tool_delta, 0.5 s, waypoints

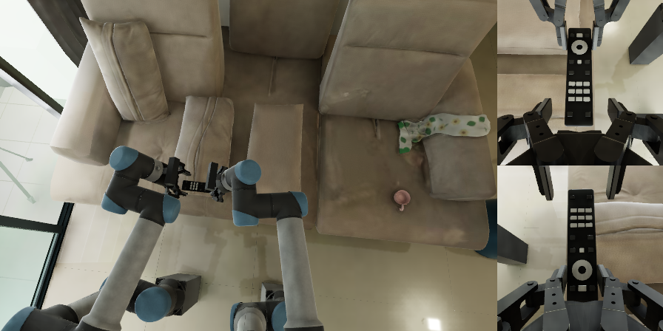R -132 1011 258, -47 88 5, 10 -1 99, 36. L -239 994 268, 47 88 -4, -9 0 -100, 68. Camera 1300, 0 95 33, 100 0 0

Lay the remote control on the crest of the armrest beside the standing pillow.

R500500500500500500464 L498500520500500500501
